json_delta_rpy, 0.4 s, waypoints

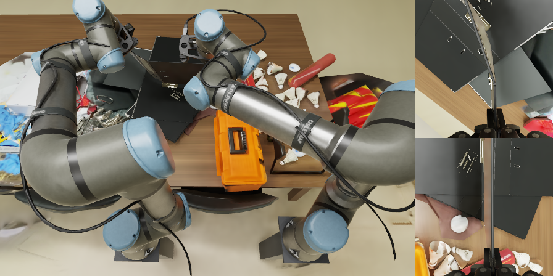R 569 46 327, 47 2 -88, 88 -7 47, 4. L 650 366 351, 52 3 -85, -58 74 -33, 4. Camera -108 41 993, 48 1 -88, 1 -100 -1

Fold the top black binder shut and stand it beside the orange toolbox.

{"right": {"position": {"x": -60.9, "y": 26.5, "z": 23.2}, "rotation": {"roll": 1.2, "pitch": 11.0, "yaw": 2.4}, "grip": 0.00}, "left": {"position": {"x": -41.0, "y": -4.2, "z": 21.5}, "rotation": {"roll": 9.7, "pitch": 12.1, "yaw": -25.9}, "grip": 0.00}}
